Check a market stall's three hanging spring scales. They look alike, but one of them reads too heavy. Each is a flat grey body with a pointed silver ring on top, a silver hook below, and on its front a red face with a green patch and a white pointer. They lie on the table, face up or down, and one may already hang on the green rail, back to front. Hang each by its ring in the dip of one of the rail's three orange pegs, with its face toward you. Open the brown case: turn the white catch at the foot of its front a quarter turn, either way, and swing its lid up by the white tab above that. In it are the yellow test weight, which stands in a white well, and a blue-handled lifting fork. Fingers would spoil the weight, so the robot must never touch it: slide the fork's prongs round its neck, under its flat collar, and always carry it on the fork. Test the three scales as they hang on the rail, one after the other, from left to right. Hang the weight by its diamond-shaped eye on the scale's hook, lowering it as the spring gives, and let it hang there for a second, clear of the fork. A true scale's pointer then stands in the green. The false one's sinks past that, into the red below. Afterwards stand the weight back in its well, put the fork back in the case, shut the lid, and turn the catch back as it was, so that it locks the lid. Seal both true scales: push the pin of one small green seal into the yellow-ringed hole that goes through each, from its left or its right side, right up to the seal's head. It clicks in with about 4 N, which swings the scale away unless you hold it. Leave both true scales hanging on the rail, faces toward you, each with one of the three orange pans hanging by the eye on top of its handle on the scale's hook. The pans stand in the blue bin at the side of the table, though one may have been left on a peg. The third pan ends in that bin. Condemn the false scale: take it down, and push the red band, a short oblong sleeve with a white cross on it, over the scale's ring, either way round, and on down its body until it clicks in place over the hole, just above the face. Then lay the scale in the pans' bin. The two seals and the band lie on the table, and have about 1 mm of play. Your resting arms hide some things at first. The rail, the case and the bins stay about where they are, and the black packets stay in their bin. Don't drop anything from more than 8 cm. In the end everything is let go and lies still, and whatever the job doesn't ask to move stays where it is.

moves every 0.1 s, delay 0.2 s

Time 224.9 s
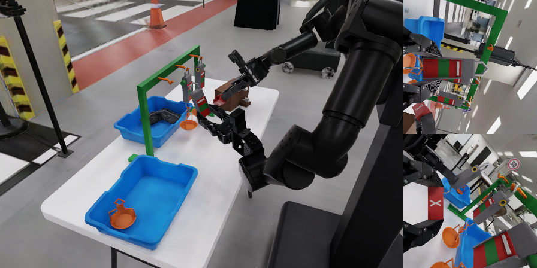C535 R514634505429523433459564565064e634582566 L501631479441486579579470554044e561596368

R489471497484498511490 L520502506504516492490
R488470497484499511490 L522504507504516491490
R489470497484499511490 L522503507504516491490
R489470497484499511490 L522503507504517492490
R489471497485499511490 L521503507504517492490
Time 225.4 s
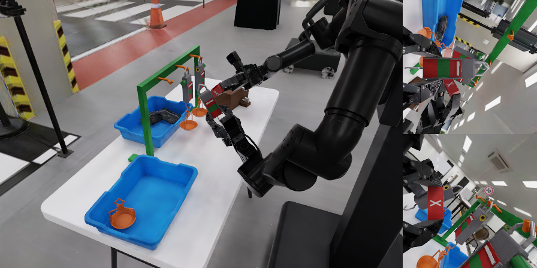C535 R511621502431492428446571544064e631588561 L511633482462488592584454529044e560593365

R489470497484499511490 L520504507503516492490
R492481499491500506490 L520504506503516492490
R495492501 L520504506503516491490
R496495503e500503497 L511503504502509495490
R497494502e500503496 L509502504502508496490
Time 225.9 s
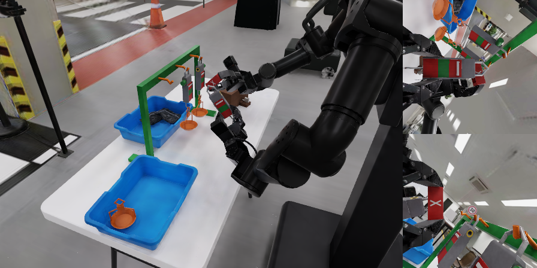C535 R509611500436467431435572526064e626594554 L523635485490486598580440499044e557592365

R496494502 L513503504503510495490
R497494502 L512502504502510495490
R497495501 L506502502501506497490
R498497500 L504501502501504498490
R499498500 L507501502501505497490
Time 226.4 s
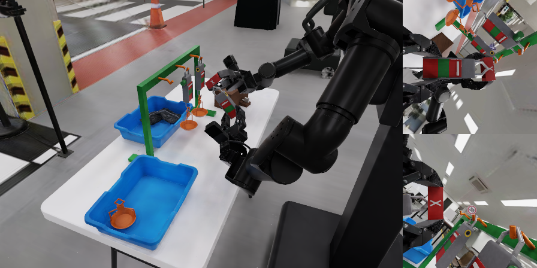C535 R508610500435466431435571526064e626594554 L528636487505482598573433484044e554592369

L508501502501506497490
L507502502502506497490
L507502503502506497490
L507502503501505497490
L503500501
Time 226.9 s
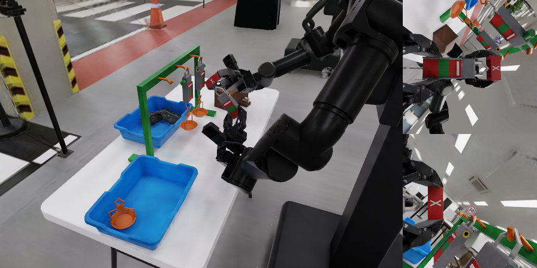C535 R508610500435466431435571527064e626594553 L532637489514479597567430475044e553593372

hold
hold
hold
R503506491
R506511482499500501490
R511516483
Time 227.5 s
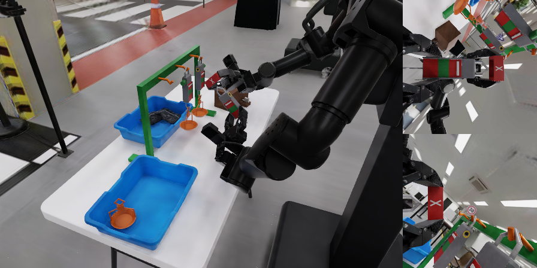C535 R508610500435466432435571527064e627595553 L533637489516478596565429473044e553593373

R514519490
R513517496
R512514495
R509510497
R507509497
